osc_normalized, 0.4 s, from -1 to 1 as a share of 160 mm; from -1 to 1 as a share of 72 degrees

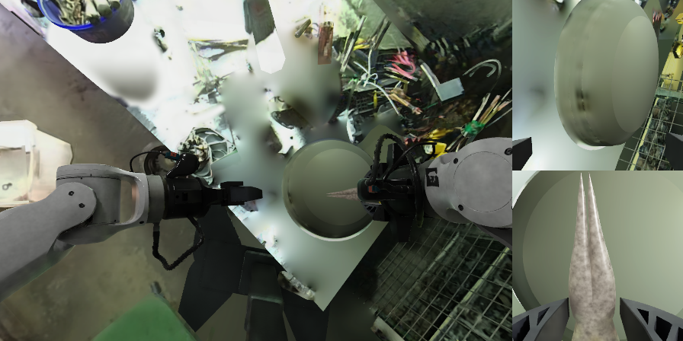R 391 -123 150, -2 16 -99, 99 16 1, 30. L 348 107 122, 19 -80 -57, 15 -55 82, 89. Camera 335 78 621, 13 3 -99, 17 -99 -1

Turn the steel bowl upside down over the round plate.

[0.061, 0.250, -0.155, 0.000, 0.000, 0.000, 1.00, -0.013, 0.038, 0.029, -0.001, 0.000, 0.000, -0.99]
